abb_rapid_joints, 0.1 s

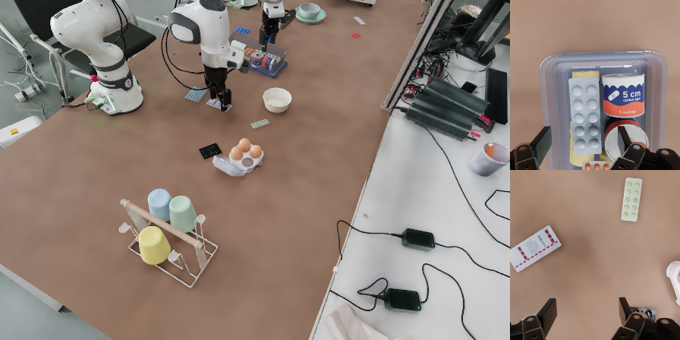R joints -10 -7 21 -152 5 146 -54, 411 -451 118, 0 1 -100, 88 -47 0, 72. L joints -32 30 -22 -108 17 134 -60, 384 28 88, 0 1 -100, -5 -100 -1, 75. Camera 884 -1138 848, -24 54 -81, 89 46 4
T_ROB_R: MoveAbsJ [-9.9,-6.6,20.6,-151.6,4.7,145.7,-54.5], vmax, fine, tool0;
T_ROB_R: g_MoveTo 72.4;
T_ROB_L: MoveAbsJ [-32.4,30.0,-22.3,-108.0,16.7,134.3,-60.2], vmax, fine, tool0;
T_ROB_L: g_MoveTo 75.2;

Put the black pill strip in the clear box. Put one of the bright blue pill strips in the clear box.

T_ROB_R: MoveAbsJ [-13.4,-5.5,17.3,-150.6,2.2,145.2,-58.4], vmax, fine, tool0;
T_ROB_R: g_MoveTo 72.6;
T_ROB_L: MoveAbsJ [-28.6,24.6,-25.7,-111.9,14.9,133.1,-50.8], vmax, fine, tool0;
T_ROB_L: g_MoveTo 80.3;
